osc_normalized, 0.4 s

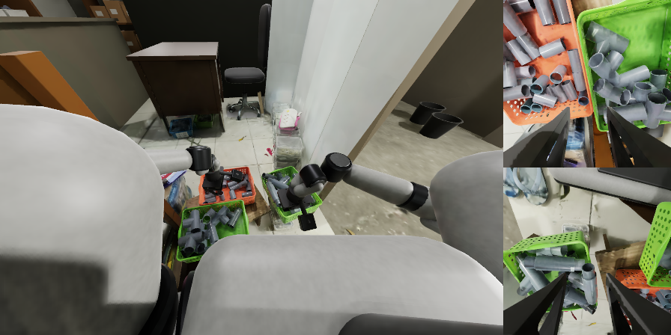R 324 -89 213, 7 -3 -100, -20 98 -4, 45. L 410 202 200, 0 0 -100, -100 -1 0, 42. Base. Camera 64 60 700, 69 -1 -72, 0 -100 1

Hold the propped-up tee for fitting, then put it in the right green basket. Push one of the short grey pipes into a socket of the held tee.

[-0.020, 0.140, -0.043, -0.020, -0.043, 0.085, -0.02, 0.104, 0.026, -0.091, 0.001, -0.012, 0.001, 0.06, 0.000, 0.000, 0.000]
